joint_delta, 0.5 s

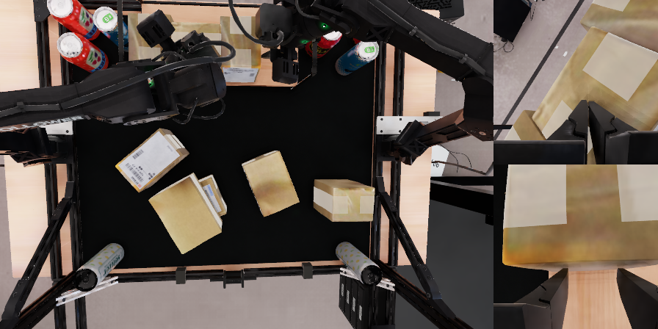R joints -36 106 88 -47 -17 -31, 218 -73 161, 0 50 -86, 100 -2 -2, 35. L joints 13 102 83 -42 -41 -4, 204 76 195, 72 -20 -67, -65 -53 -54, 0. Camera 6 6 751, -8 -7 -99, 0 -100 7

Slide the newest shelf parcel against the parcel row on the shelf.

R488477471501489497500 L497502537459509499500
